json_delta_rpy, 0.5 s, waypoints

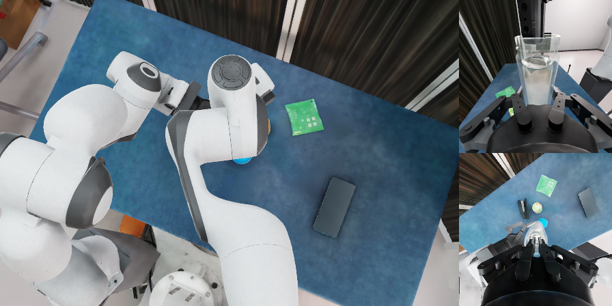R 476 100 297, 0 0 -100, -36 -93 0, 8. L 471 104 183, 7 -94 -34, -100 -8 0, 59. Camera 218 -64 1473, 16 11 -98, 53 -85 -1

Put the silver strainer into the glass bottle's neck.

{"right": {"position": {"x": -4.2, "y": 2.0, "z": 38.9}, "rotation": {"roll": -0.1, "pitch": 0.4, "yaw": 0.3}, "grip": 0.10}, "left": {"position": {"x": 0.1, "y": 0.2, "z": 0.0}, "grip": 0.23}}
